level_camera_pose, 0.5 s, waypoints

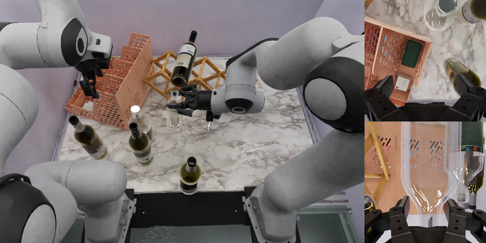R -32 733 518, -96 21 18, -18 2 -98, 48. L -280 620 493, 0 100 1, 2 1 -100, 85. Camera 935, 1 87 50, 100 -1 0
R492683379404521518482502402048 L430655373500600501502501400085

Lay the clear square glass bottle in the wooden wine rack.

R492682377404523516484500401000
